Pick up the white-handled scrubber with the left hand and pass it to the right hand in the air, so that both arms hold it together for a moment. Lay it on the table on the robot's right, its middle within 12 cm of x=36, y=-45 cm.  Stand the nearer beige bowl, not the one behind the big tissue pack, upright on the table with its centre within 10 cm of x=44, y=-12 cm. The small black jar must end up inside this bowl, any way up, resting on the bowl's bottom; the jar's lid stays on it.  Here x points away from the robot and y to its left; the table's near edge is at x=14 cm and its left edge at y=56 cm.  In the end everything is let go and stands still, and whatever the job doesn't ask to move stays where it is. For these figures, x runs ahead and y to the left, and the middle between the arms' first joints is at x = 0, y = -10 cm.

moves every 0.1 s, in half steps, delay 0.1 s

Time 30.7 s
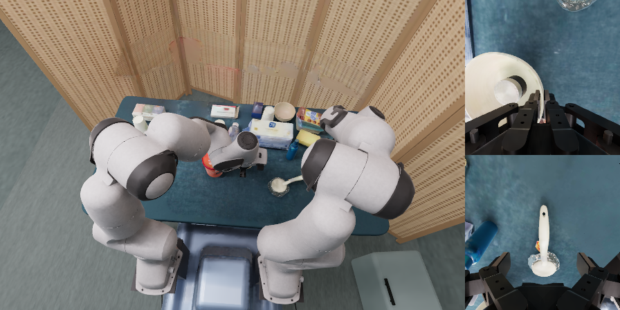C559 R598747385467594489531500405085e565619309 L515759385501598520494520402004e446621321

L504530504
L502526504
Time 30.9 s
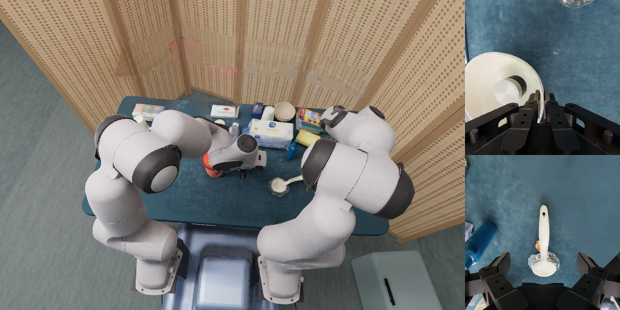C559 R598747385467594489531500405085e565619309 L515762385501598520494520402004e447623324

L502522504
L502520504
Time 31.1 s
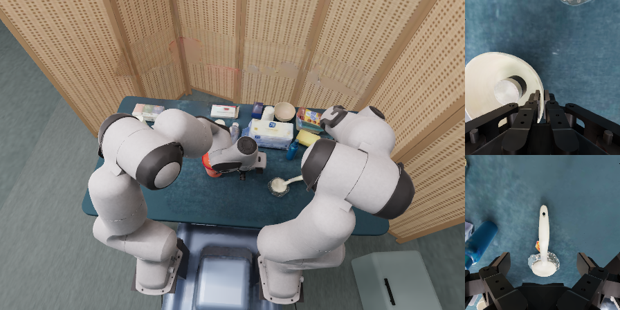C559 R598747385467594489531500405085e565619309 L515766385501598520494520402004e448624327

L504516504
L502512504
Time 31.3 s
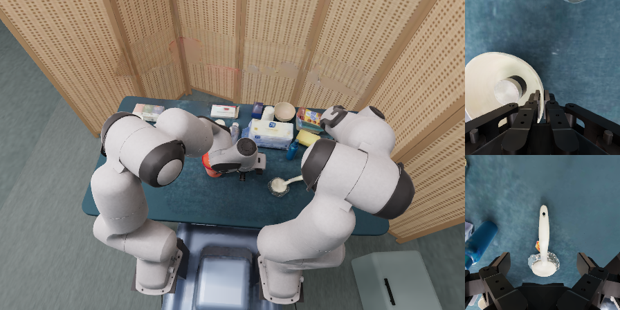C559 R598747385467594489531500405085e565619309 L515768385501598520494520402004e449625329

L502512504
L502512504
